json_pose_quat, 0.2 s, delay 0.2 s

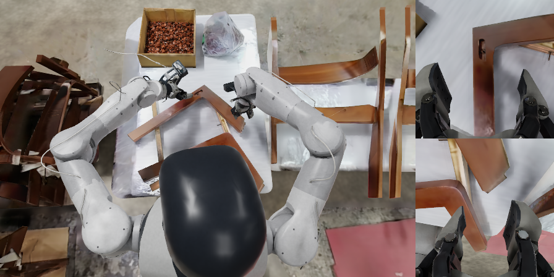R 492 -151 157, 0 0 -100, 35 -94 0, 49. L 612 94 175, 49 -62 -61, -79 -62 0, 87. Camera -15 -1 1140, 37 -1 -93, 2 -100 2
{"right": {"position": [0.492, -0.151, 0.157], "rotation": [0.001, -0.984, -0.179, 0.000], "gripper": 0.049}, "left": {"position": [0.612, 0.094, 0.175], "rotation": [0.192, 0.807, -0.393, 0.396], "gripper": 0.087}}

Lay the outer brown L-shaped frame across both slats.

{"done": true}
